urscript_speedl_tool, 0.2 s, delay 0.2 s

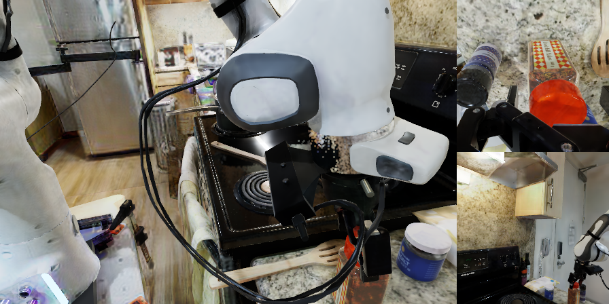R 169 323 293, 19 98 2, 4 -3 100, 88. Camera 394, -3 45 89, 100 6 0

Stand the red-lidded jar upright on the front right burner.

speedl(in_tool([-0.002, 0.000, 0.013, -0.01, -0.01, 0.00]), a=5)
rq_move(0)
